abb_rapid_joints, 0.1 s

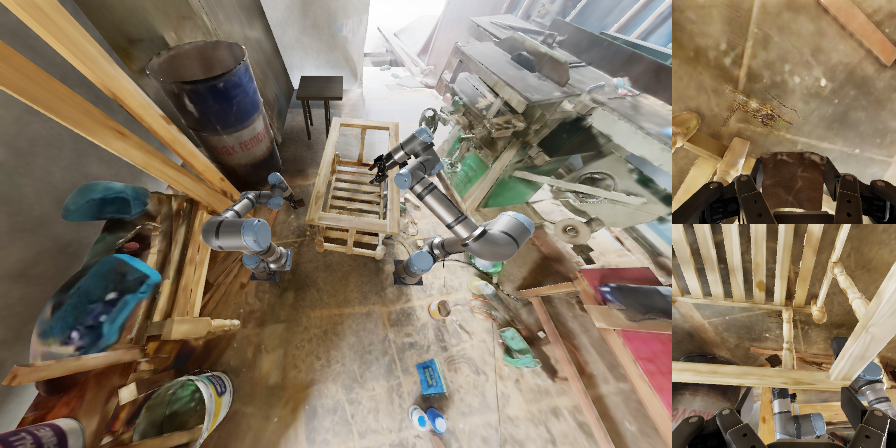R joints -50 -74 -96 -73 118 137, 362 -166 657, -1 61 -79, -100 0 1, 87. L joints -88 -84 -130 -50 81 -115, 419 299 309, 12 -15 -98, 89 45 4, 62. Camera -329 -19 1390, 49 2 -87, 3 -100 -1
T_ROB_R: MoveAbsJ [-49.7,-74.5,-96.1,-73.2,117.9,136.6], vmax, fine, tool0;
T_ROB_R: g_MoveTo 87.1;
T_ROB_L: MoveAbsJ [-87.9,-83.9,-129.5,-49.7,80.9,-115.1], vmax, fine, tool0;
T_ROB_L: g_MoveTo 61.6;

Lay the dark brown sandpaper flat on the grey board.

T_ROB_R: g_MoveTo 87.6;
T_ROB_L: MoveAbsJ [-88.0,-81.9,-126.7,-54.5,81.3,-114.3], vmax, fine, tool0;
T_ROB_L: g_MoveTo 52.0;
